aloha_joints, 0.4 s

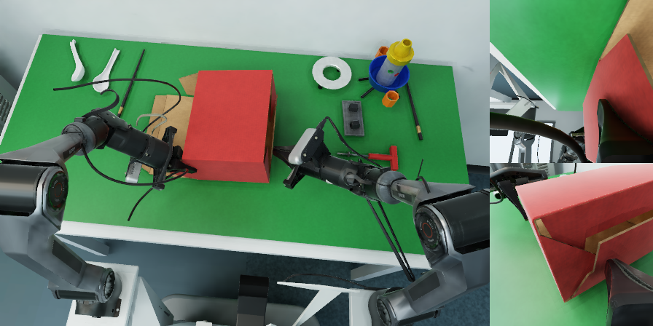R joints 19 102 -35 -57 -47 26, 317 -59 89, 44 79 -43, 87 -49 -2, 0. L joints 1 101 -49 -56 60 -51, 268 142 76, -5 -71 -70, 100 -5 -2, 3. Camera -30 1 861, 38 2 -93, 7 -100 0
[0.012, 1.769, -0.849, -0.975, 1.054, -0.893, 0.03, 0.333, 1.785, -0.604, -0.993, -0.821, 0.457, 0.00]

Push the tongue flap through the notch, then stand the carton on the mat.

[0.015, 1.771, -0.850, -0.974, 1.061, -0.888, 0.00, 0.531, 1.819, -0.685, -0.810, -0.747, 0.413, 0.00]
